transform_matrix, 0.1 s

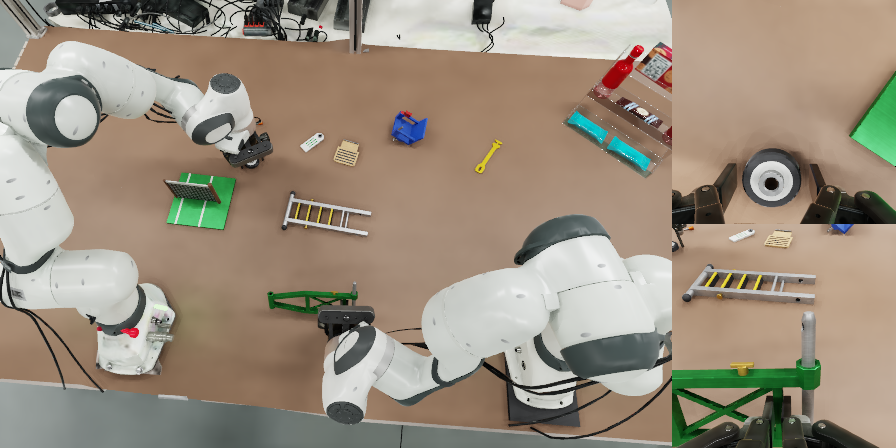R 50 -14 71, 71 3 -71, 4 -100 0, 9. L 490 304 14, 0 0 -100, -50 86 0, 64. Camera -186 -4 1162, 39 2 -92, 8 -100 1
right matrix: 0.707 0.043 0.706 0.050 0.032 -0.999 0.029 -0.014 0.707 0.002 -0.707 0.071; gripper: 0.009
left matrix: -0.864 -0.504 -0.005 0.490 -0.504 0.864 0.002 0.304 0.003 0.004 -1.000 0.014; gripper: 0.064

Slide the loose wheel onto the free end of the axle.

right matrix: 0.710 0.041 0.703 0.050 0.033 -0.999 0.026 -0.016 0.704 0.005 -0.710 0.068; gripper: 0.000
left matrix: -0.864 -0.503 -0.005 0.490 -0.503 0.864 0.000 0.304 0.004 0.003 -1.000 0.014; gripper: 0.022
